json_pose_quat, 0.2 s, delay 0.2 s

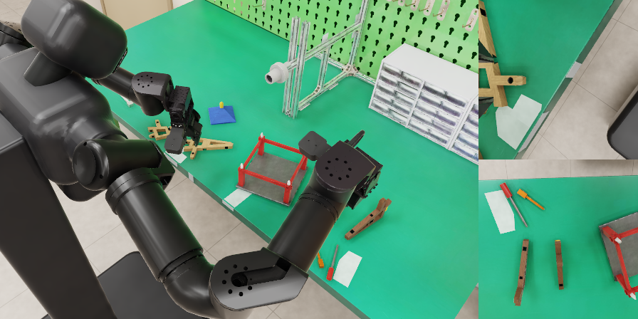R 418 -476 268, 34 13 -93, 94 -3 33, 108. L 396 97 84, 20 15 -97, -57 82 1, 35. Camera -202 -740 1057, 49 49 -72, 72 -70 1
{"right": {"position": [0.418, -0.476, 0.268], "rotation": [0.071, 0.699, 0.691, 0.169], "gripper": 0.108}, "left": {"position": [0.396, 0.097, 0.084], "rotation": [0.121, -0.294, 0.947, 0.041], "gripper": 0.035}}

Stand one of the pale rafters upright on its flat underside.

{"left": {"position": [0.403, 0.102, 0.045], "rotation": [0.121, -0.295, 0.947, 0.042], "gripper": 0.034}}
